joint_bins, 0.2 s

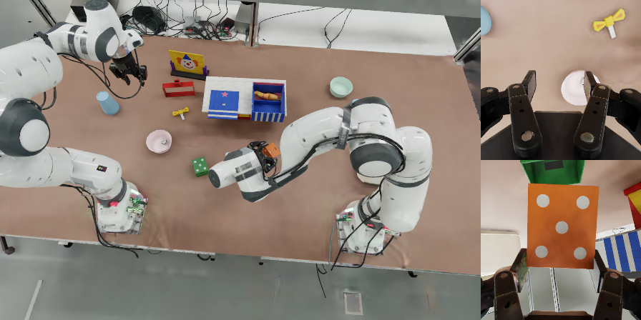R joints 66 27 19 -114 -47 89 -14, 218 -113 146, 60 -60 -53, 76 64 15, 60. L joints -10 -22 1 -141 1 120 -9, 416 473 285, 0 0 -100, 2 -100 0, 52. Camera -292 -4 1190, 40 2 -92, 8 -100 2

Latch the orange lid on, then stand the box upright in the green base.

128 129 128 128 127 129 129 60 128 128 128 128 128 128 128 157
